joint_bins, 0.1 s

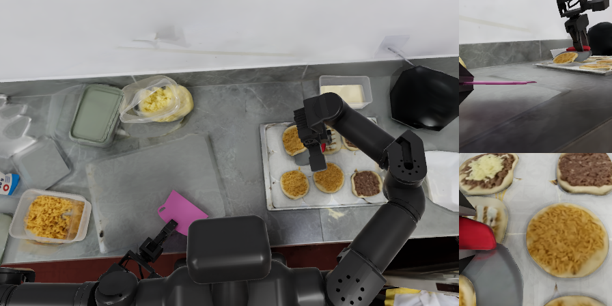R joints -87 -47 104 -82 29 -54 81, 447 -331 71, 4 -41 -91, -6 91 -41, 34. L joints 134 96 44 -139 -54 43 38, 202 176 56, 75 -62 -23, -14 18 -97, 2. Camera 56 -6 1245, 30 -1 -95, -6 -100 -1

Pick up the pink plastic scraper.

130 129 127 128 130 130 132 1 144 138 124 128 135 151 147 0
